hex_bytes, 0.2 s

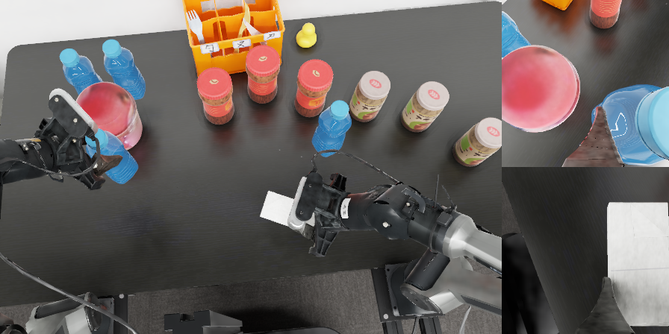R 84 799 190, -49 86 16, 32 0 95, 49. L -264 712 288, 43 80 41, 67 2 -74, 53. Camera 895, -1 94 34, 100 1 0

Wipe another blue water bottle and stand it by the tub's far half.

78267074187B824730A9871B5696E39D180A5749E4
